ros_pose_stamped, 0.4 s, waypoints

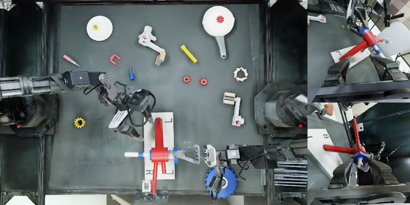R -144 -67 144, -4 100 -2, 18 3 98, 43. L -69 31 126, -66 -60 -45, -74 45 50, 61. Camera -21 -3 832, 6 1 -100, 0 -100 -1
right_pose: {position: {x: -0.1443, y: -0.0672, z: 0.1435}, orientation: {x: -0.050, y: -0.712, z: -0.696, w: 0.076}}
right_gripper: {position: 0.0428}
left_pose: {position: {x: -0.0690, y: 0.0308, z: 0.1259}, orientation: {x: 0.524, y: -0.671, z: 0.039, w: 0.522}}
left_gripper: {position: 0.0610}

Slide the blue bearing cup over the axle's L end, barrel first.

right_pose: {position: {x: -0.1440, y: -0.0643, z: 0.1436}, orientation: {x: -0.055, y: -0.709, z: -0.699, w: 0.069}}
right_gripper: {position: 0.0000}
left_pose: {position: {x: -0.0685, y: 0.0312, z: 0.1259}, orientation: {x: 0.524, y: -0.670, z: 0.038, w: 0.525}}
left_gripper: {position: 0.0616}
